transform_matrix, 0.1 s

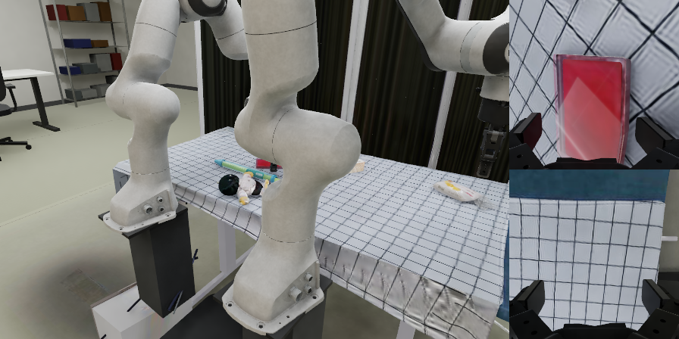R 371 -524 235, 0 0 -100, -100 -9 0, 85. L 509 179 30, 44 39 -81, -62 -51 -59, 85. Camera -482 -571 520, 70 60 -39, 65 -76 0
right matrix: 0.087 -0.996 0.000 0.371 -0.996 -0.087 -0.002 -0.524 0.002 0.000 -1.000 0.235; gripper: 0.085
left matrix: 0.645 -0.624 0.441 0.509 -0.764 -0.513 0.392 0.179 -0.019 -0.590 -0.807 0.030; gripper: 0.085

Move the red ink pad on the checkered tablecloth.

right matrix: 0.087 -0.996 0.001 0.371 -0.996 -0.087 -0.002 -0.524 0.002 0.000 -1.000 0.235
left matrix: 0.640 -0.531 0.556 0.500 -0.769 -0.435 0.469 0.176 -0.007 -0.727 -0.686 0.046
